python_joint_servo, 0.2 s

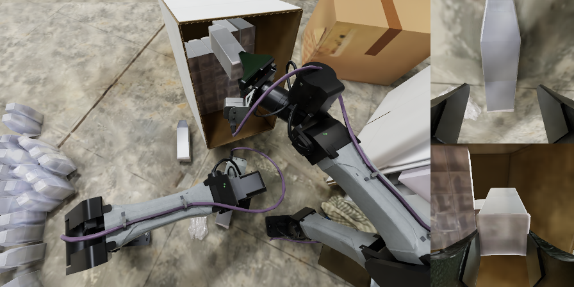R joints 26 75 70 -1 -20 -89, 389 -95 396, 69 71 -9, 11 2 99, 49. L joints -75 109 85 -52 -8 -56, 101 -71 88, 20 -20 -96, -32 -94 13, 87. Camera 54 -6 728, 37 -4 -93, -5 -100 3
right.servo_j([0.452, 1.306, 1.229, -0.025, -0.348, -1.546])
right.gripper.move(0.049)
left.servo_j([-1.303, 1.897, 1.490, -0.913, -0.140, -0.971])
left.gripper.move(0.087)

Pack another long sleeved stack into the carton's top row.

right.servo_j([0.435, 1.381, 1.287, -0.022, -0.349, -1.548])
right.gripper.move(0.008)
left.servo_j([-1.308, 1.970, 1.501, -0.909, -0.141, -0.965])
